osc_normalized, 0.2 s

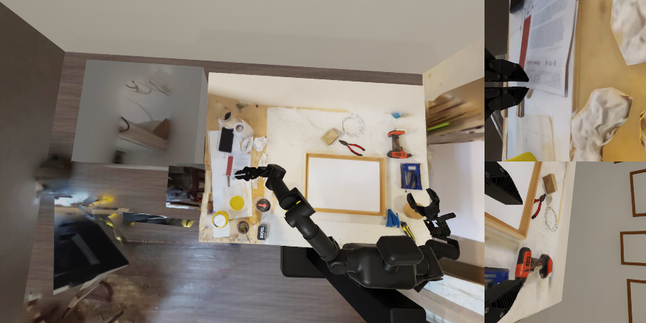R 373 -318 203, 92 29 -26, 30 -95 -1, 108. L 386 726 40, -10 65 -75, -99 -15 1, 10. Camera 309 690 1514, 11 1 -99, 6 -100 0

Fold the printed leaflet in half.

[0.000, 0.000, 0.000, 0.000, 0.000, 0.000, -1.00, -0.021, -0.004, 0.148, 0.000, 0.000, 0.000, 1.00]
